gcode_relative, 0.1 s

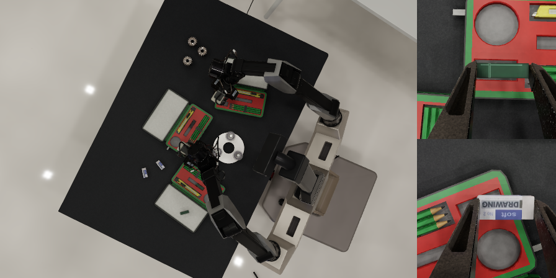R 440 -172 70, 7 52 -85, 99 -13 1, 42. L 478 84 82, 67 -8 -74, -11 -99 0, 37. Camera 377 77 1464, 2 -5 -100, -90 -43 0

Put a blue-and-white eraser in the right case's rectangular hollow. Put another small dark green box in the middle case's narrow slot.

T1 G91 G1 X-8.5 Y1.0 Z-0.1 A-0.1 B0.0 C7.1 S0.0
T2 G91 G1 X7.1 Y-16.6 Z-0.8 A0.2 B0.2 C0.0 S0.0
